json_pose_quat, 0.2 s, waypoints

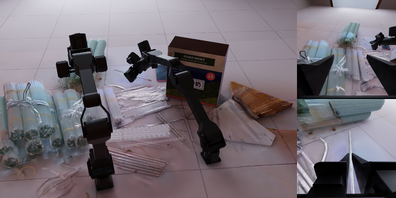R 634 -32 52, 56 48 -67, 70 -71 8, 4. L 351 224 297, 80 1 -60, 1 -100 0, 86. Camera -703 251 945, 75 -22 -62, -28 -96 0
{"right": {"position": [0.634, -0.032, 0.052], "rotation": [0.120, -0.839, -0.363, -0.387], "gripper": 0.004}, "left": {"position": [0.351, 0.224, 0.297], "rotation": [0.003, -0.894, -0.001, -0.448], "gripper": 0.086}}

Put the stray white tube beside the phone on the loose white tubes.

{"right": {"position": [0.634, -0.031, 0.054], "rotation": [0.124, -0.834, -0.368, -0.392], "gripper": 0.000}}
